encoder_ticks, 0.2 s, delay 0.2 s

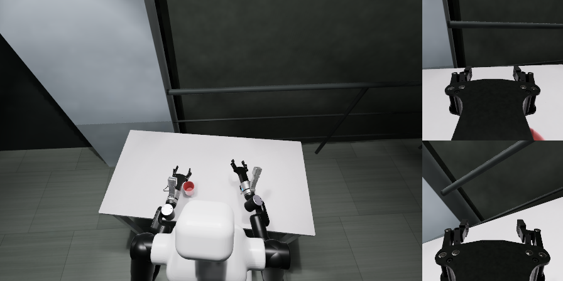R joints -7 8 -12 -105 37 8 -2, 514 -141 164, 96 27 -6, 20 -84 -50, 67. L joints 24 14 7 -118 -7 6 3, 454 175 159, 98 -17 -6, -17 -98 3, 67. Camera -115 -16 1304, 56 3 -83, 5 -100 0
1964,2136,1906,853,2466,2139,2022,67,2325,2207,2122,700,1965,2113,2079,67

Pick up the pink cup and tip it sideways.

1943,2121,1914,799,2578,2188,2006,67,2466,2209,2128,598,2000,2105,2115,67
